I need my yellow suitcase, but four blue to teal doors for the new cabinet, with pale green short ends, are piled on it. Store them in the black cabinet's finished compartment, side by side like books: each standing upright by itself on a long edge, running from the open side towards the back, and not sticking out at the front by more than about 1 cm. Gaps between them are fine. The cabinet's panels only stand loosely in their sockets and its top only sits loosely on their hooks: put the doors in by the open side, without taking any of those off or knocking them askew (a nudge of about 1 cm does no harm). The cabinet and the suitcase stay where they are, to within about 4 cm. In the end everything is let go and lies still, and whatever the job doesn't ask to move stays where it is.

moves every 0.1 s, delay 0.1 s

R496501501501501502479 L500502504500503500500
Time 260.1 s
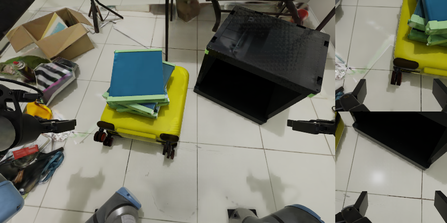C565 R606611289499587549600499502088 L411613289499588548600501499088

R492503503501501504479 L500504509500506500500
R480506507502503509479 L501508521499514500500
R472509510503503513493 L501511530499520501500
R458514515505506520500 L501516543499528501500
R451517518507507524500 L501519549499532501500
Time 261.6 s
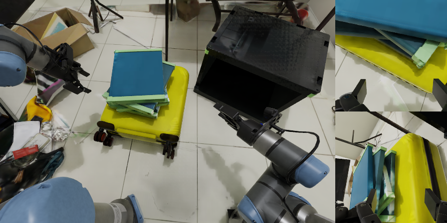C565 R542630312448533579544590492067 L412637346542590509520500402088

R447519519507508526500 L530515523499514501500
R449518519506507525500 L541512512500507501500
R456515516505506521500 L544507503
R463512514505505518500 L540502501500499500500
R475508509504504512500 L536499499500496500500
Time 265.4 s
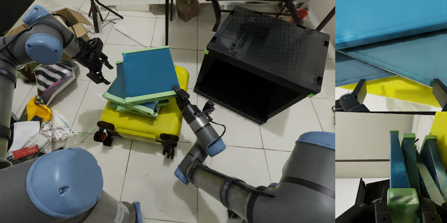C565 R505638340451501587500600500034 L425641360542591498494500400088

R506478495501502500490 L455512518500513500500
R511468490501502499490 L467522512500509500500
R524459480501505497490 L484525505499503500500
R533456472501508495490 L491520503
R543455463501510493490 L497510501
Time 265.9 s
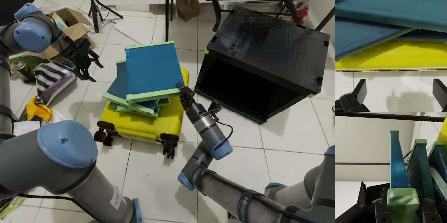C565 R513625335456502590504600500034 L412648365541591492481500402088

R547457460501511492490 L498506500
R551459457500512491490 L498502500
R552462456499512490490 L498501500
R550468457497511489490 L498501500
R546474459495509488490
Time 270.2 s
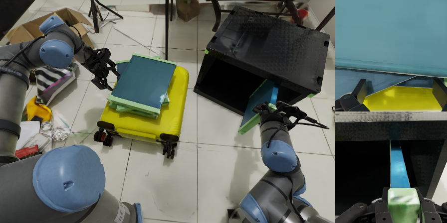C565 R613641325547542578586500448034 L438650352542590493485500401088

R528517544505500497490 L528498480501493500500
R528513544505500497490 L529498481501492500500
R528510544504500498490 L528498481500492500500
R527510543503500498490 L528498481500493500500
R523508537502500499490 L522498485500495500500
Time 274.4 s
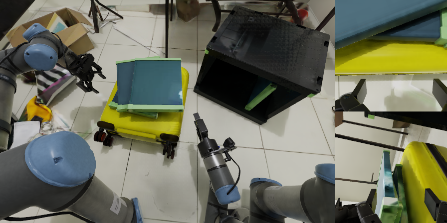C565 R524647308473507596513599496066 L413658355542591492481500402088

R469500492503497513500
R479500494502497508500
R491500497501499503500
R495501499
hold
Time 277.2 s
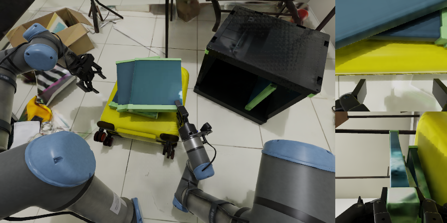C565 R508647326469500595500600500034 L413658355542591492481500402088

R500500500500500500467
R500500500500500500467
R500499500500500500467
hold
hold
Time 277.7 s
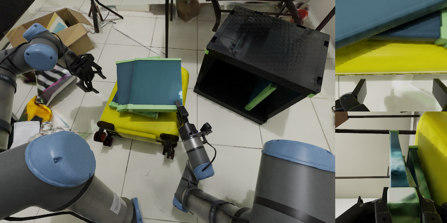C565 R508647326469500595500600499034 L413658355542591492481500402088

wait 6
R501496500
R501491500
R504479497499500499490
R507470494499501498490
R518459487497503496490
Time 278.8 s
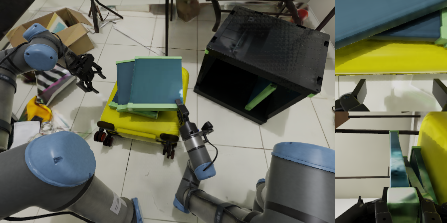C565 R510640325469502595501600499034 L413658355542591492481500402088

R525455481496505494490
R535452475493506491490
R538453472492507490490
R539459473491507489490
R535465475492506490490
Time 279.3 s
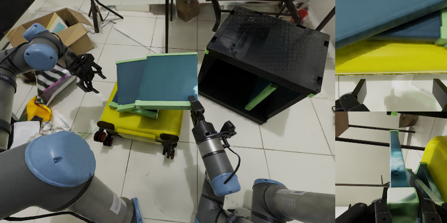C565 R524620315480515597514598488034 L413658355542591492481500402088

R530474479492505490490
R527478481493505490490
R524483483493505490490
R522485484494505490490
R521489484494505490490
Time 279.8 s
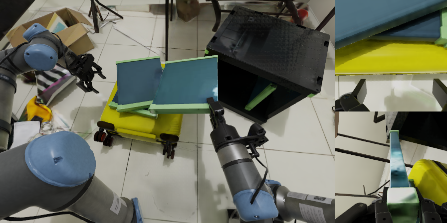C565 R537611306491529595529592474034 L413658355542591492481500402088

R520490485494505490490
R521493484492504489490
R522495484491504488490
R525502482486503483490
R528506481483503480490
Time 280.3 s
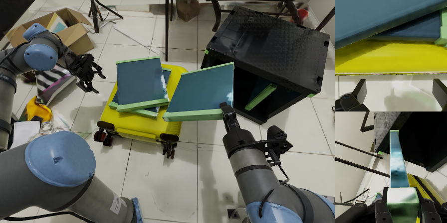C565 R547609299505542591544580460034 L413658355542591492481500402088

R529515484479499477490
R528521488479497476490
R529526498479494474490
R531525505481493473490
R534523515484492472490
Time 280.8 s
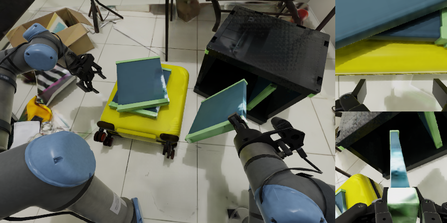C565 R561618295522564574571541443034 L413658355542591492481500402088

R535521520486492472490
R530517520490493476490
R526514518492494480490
R516508512495496487490
R512506509497498490490
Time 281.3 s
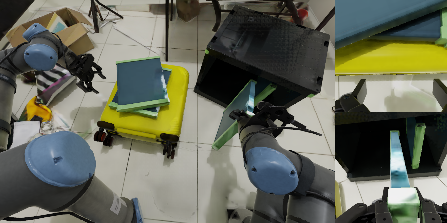C565 R575625303538564567585504448034 L413658355542591492481500402088

R504503504499499496490
R502501503
hold
hold
hold
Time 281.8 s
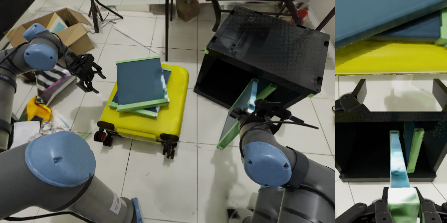C565 R576625304539564566586501449034 L413658355542591492481500402088

hold
R502502504 L503500499500497500500
R504503507501500499490 L507500497500494500500
R510507517502501498490 L516499493500486500500
R514509524503501497490 L524498490500480500500
R521515533505501495490 L532498487500475500500
R524519537507500494490 L534498487500474501500
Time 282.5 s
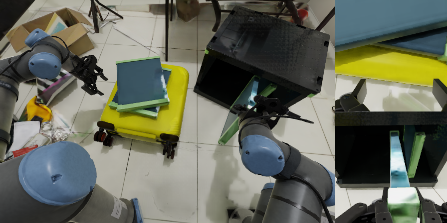C565 R580629312542560568585500448034 L421658352543590501504499400088

R526525540510500493490 L535498493500482501500
R526527541511500493490 L534498499500490500500
R527526541510500494490 L534498503500496500500
R528523543508500495490 L534498502500494500500
R528519543506500495490 L535498503500494500500
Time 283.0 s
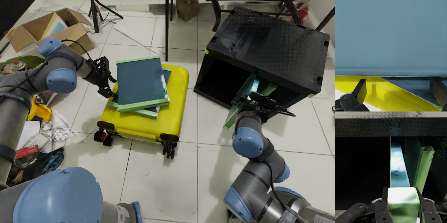C565 R592640331546545577585500448034 L436658351541591509523499403088

R528517544506500495490 L535499502500493500500
R527514543505500496490 L535499502501493500500
R526511544504500498490 L535499502501493500500
R525509542503500498490 L535498502500493500500
R526508542503500498490 L535498502500494500500
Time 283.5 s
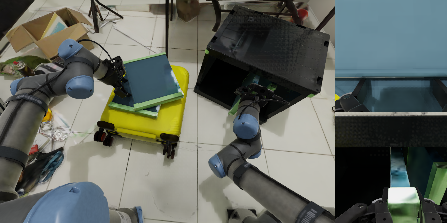C565 R605647353549536580585499448034 L453658352540591514535499406088

R522508535503500498490 L534499502500493500500
R518507529 L534499502501494500500
R512507521502500499490 L528499501500495500500
R510506519 L521499500500496500500
R507506514502500499490 L509498500
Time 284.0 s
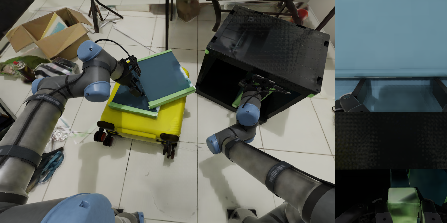C565 R612650364550532581585499448034 L465658353539591517542499409088

R506505512 L504499500
R503503506
R501501503
R500500501
hold
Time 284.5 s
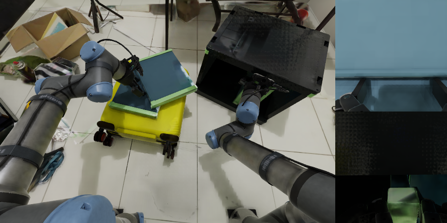C565 R614651367550531581585500448034 L465658353539591517543499410088

R500500501500500499533 L495499501500502501500
R499500500500500499533 L490499503500504501500
R499500500501500500533 L475499507500509500500
R499500501500499500526 L465500510500512500500
R496500496500500500514 L448500514501518500500
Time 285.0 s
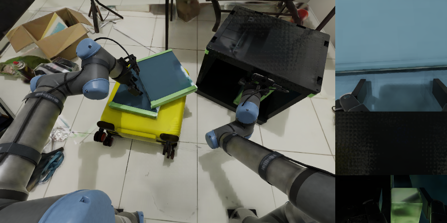C565 R614650367550530581585500448064 L458658355539591514534499406088

R494500491 L439500516501521500500
R485498477 L429500519500525500500
R480496468 L428499519500525500500
R467496455501498504500 L430500519500524500500
R461495449501497507500 L433501517500522500500
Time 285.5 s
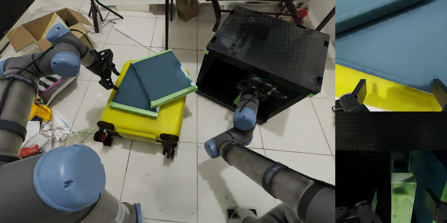C565 R607650356550531581585500448066 L428657362542591499498500400088

R452498457501492516500 L449511513500517500500
R450500470501488523500 L462521510500512500500
R452504487502485530500 L482525505500505500500
R456505494502485531500 L490520503
R459505499502486531500 L498511500
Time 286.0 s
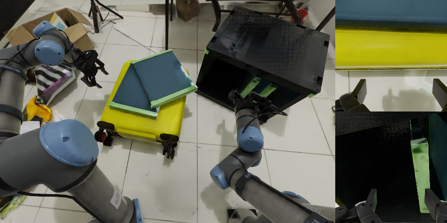C565 R584651343517543589587537466066 L412665366541591492481500402088

R460505499501485531500 L498505500
R460505499502485531500
R460505499502485531500
R459506498501486530500
R460505499501485530500
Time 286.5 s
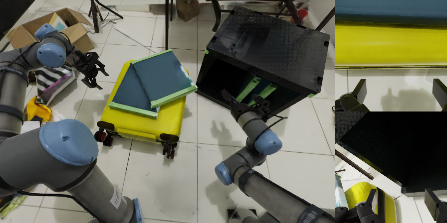C565 R567652342479539589567572484066 L412666366541591492481500402088

R460505499501485530500
R460504499502485531500
R459504499501485531500
R460505499501485531500
R464504499501487528500
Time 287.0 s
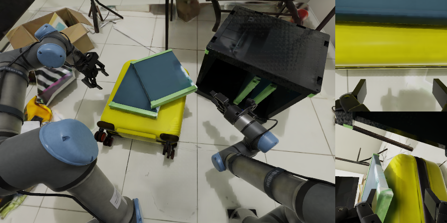C565 R549654342443518580527596497066 L412666366541591492481500402088

R467504499501488526500
R477502500501491518500
R484502500501494512500
R494501500500498505500
R496501500
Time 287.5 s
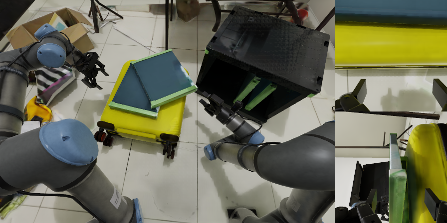C565 R539655341431500573500600501066 L412666366541591492481500402088

hold
hold
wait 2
R497500504
R494500507
R485500516
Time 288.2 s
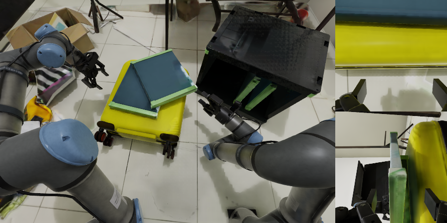C565 R538655342431500573500600500066 L412666366541591492481500402088

R479500523
R477500526
R479500524
R481501520
R482501519
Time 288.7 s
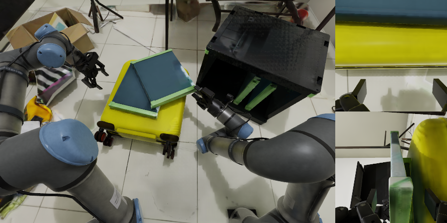C565 R529655352431500573500600500066 L412666366541591492481500402088

R486501514
R489501512
R495501506
R498501503
hold
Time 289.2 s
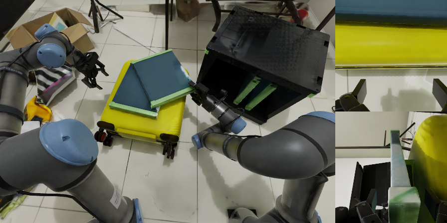C565 R525655357431500573500600500066 L412666366541591492481500402088

hold
R500501500500500500460
R500501500500500500460
R500501500500500500460
R500500500500500500460
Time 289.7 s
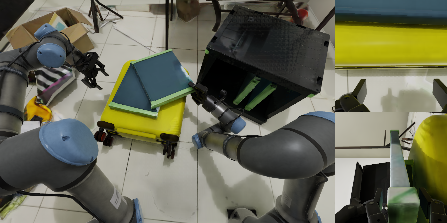C565 R525655357431500573500600500037 L412666366541591492481500402088

R500500500500500500464
R500500500500500500467
R500500500500500500467
R500500500500500500467
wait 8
R500495499
R500491499
R501479494501501498490
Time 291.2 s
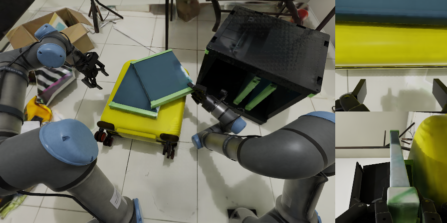C565 R524654357431501573500600500034 L412666366541591492481500402088

R502469490502502497490
R505458479505506493490
R507454472506508490490
R510449459508511485490
R512447454508513482490
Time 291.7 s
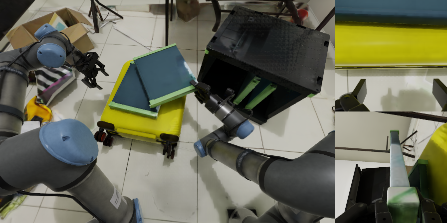C565 R527638347439504579513599505034 L412666366541591492481500402088

R514448448507515479490
R515449447506516479490
R517453446503517478490
R518457447502519477490
R519465454499518478490
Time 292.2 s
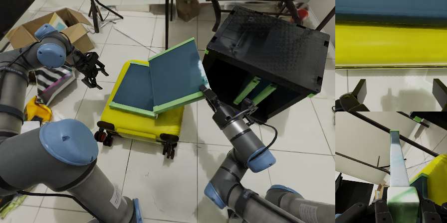C565 R534616324465515592548588504034 L412666366541591492481500402088

R517472460497517481490
R515481470495514485490
R512484475495512488490
R511489481495510490490
R509491483495509492490
